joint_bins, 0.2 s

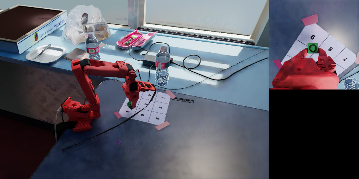R joints -36 -13 34 65 94, 136 104 37, 6 4 -100, -59 81 0, 21. Camera 288 -372 529, -22 73 -65, 95 30 1

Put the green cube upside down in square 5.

127 101 159 94 128 18
